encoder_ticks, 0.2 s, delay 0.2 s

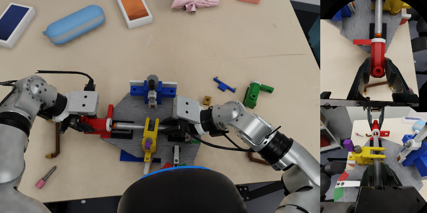R joints -45 -51 36 -9 42 31 45, 287 -15 104, 16 85 -50, 98 -18 1, 16. L joints -96 59 -113 40 -58 -18 -75, 318 156 101, -8 -50 -86, -99 17 -1, 28. Camera 37 23 696, 46 -5 -89, -11 -99 0
1534,1464,2459,1944,2521,2400,2566,16,956,2715,767,2504,1389,1842,1195,28

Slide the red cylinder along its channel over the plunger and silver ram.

1534,1464,2459,1944,2521,2400,2566,0,935,2723,758,2433,1396,1885,1239,0
